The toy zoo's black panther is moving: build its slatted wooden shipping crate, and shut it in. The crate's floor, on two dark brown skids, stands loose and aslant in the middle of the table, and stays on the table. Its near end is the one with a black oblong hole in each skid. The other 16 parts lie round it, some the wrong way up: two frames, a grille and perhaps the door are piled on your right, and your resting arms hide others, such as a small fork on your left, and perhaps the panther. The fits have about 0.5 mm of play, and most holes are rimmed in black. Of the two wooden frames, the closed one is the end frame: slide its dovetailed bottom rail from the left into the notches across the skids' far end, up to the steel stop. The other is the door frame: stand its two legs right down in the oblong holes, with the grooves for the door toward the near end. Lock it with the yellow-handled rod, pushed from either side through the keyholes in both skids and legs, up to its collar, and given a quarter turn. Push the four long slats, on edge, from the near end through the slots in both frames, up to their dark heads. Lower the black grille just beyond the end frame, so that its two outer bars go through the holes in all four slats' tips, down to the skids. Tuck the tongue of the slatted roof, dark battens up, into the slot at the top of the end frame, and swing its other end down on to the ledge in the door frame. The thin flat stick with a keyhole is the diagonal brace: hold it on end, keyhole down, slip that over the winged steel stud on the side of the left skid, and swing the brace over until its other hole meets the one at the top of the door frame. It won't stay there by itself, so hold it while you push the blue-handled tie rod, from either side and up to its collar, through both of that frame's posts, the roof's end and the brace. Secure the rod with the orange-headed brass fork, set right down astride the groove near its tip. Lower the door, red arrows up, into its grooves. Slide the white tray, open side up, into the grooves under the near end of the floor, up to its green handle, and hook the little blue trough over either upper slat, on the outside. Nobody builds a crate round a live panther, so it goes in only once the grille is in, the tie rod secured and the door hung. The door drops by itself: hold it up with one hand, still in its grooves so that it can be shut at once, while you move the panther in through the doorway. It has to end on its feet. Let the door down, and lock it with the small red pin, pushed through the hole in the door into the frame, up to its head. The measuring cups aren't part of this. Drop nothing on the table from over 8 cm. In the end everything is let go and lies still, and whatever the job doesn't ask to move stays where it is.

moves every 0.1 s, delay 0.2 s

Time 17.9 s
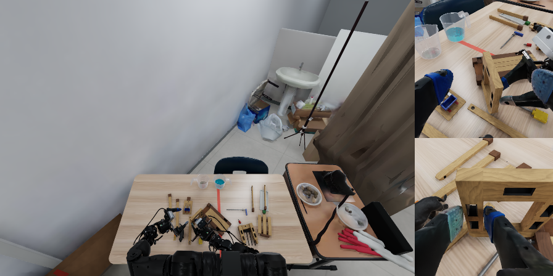C545 R479787350431536563568501573020e556742293 L471760349581522554555500417080e433711282

R503500503
R504500504
R504500504
R504500504
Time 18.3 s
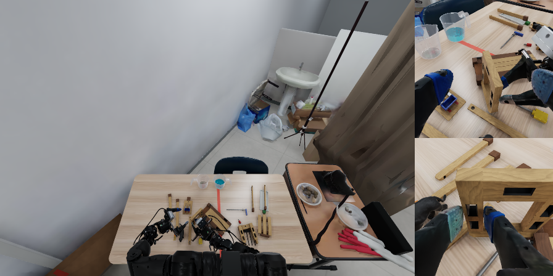C545 R480787350431536563567501574020e556742293 L471760349581522554555500417080e433711282

R503500504
R503500504
R503500504
R503499504
R502500504
R502500503
R499501497
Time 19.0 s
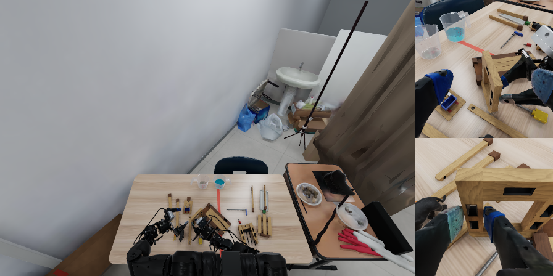C545 R481787352432536564568500573020e556742294 L471760349581522554555500417080e433711282

R498500496
R499501497
R499500498
R499500498
hold
R501500502
R504500504
R504501503
R505501505
R506501507
